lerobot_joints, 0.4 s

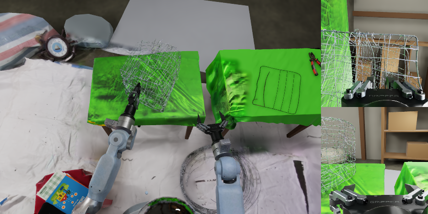R joints -73 82 33 114 8 -24 -7, 546 -215 131, 96 14 -25, 14 -99 -1, 103. L joints 50 -72 -12 -100 -113 -8 -17, 657 120 186, 97 -24 -10, 11 5 99, 26. Camera 64 11 1231, 42 1 -91, 0 -100 0
{"right_j1.pos": -73.3, "right_j2.pos": 81.6, "right_j3.pos": 32.5, "right_j4.pos": 114.5, "right_j5.pos": 8.2, "right_j6.pos": -23.8, "right_j7.pos": -7.0, "right_grip.pos": 100, "left_j1.pos": 50.1, "left_j2.pos": -72.4, "left_j3.pos": -11.8, "left_j4.pos": -100.0, "left_j5.pos": -112.7, "left_j6.pos": -8.2, "left_j7.pos": -16.7, "left_grip.pos": 25}

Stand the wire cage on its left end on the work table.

{"right_j1.pos": -73.3, "right_j2.pos": 81.6, "right_j3.pos": 32.5, "right_j4.pos": 114.5, "right_j5.pos": 8.2, "right_j6.pos": -23.8, "right_j7.pos": -7.0, "right_grip.pos": 100, "left_j1.pos": 50.2, "left_j2.pos": -71.9, "left_j3.pos": -11.1, "left_j4.pos": -99.4, "left_j5.pos": -113.2, "left_j6.pos": -8.6, "left_j7.pos": -15.9, "left_grip.pos": 0}
